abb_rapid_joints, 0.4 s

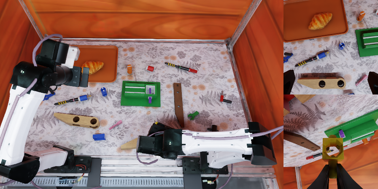R joints 86 75 51 -59 45 -76, 141 -92 150, 71 3 -70, 25 92 29, 11. L joints -18 71 93 -77 -5 -7, 274 239 332, 58 -9 -81, -16 -99 -1, 90. Camera -146 5 957, 48 -2 -88, 0 -100 3
T_ROB_R: MoveAbsJ [86.5,74.7,51.4,-59.0,44.7,-76.4], vmax, fine, tool0;
T_ROB_R: g_MoveTo 11.2;
T_ROB_L: MoveAbsJ [-17.9,70.7,93.4,-76.6,-5.2,-7.2], vmax, fine, tool0;
T_ROB_L: g_MoveTo 90.1;

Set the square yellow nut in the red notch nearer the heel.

T_ROB_R: MoveAbsJ [94.3,69.6,43.2,-60.4,45.3,-90.3], vmax, fine, tool0;
T_ROB_R: g_MoveTo 0.0;
